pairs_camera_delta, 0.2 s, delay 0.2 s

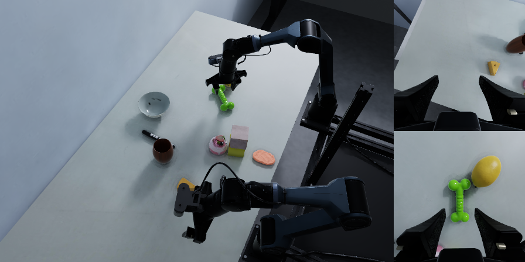R 111 -171 1347, -2 50 87, 95 -26 17, 63. L -19 240 921, -47 46 75, 16 -80 58, 92. Camera 1064, 0 -59 -81

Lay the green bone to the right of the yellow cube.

R: position x=-1 y=+13 z=+20 rotation rx=+0.1 ry=-0.5 rz=-0.3 grip=-1 | L: position x=+0 y=+0 z=+0 grip=-1
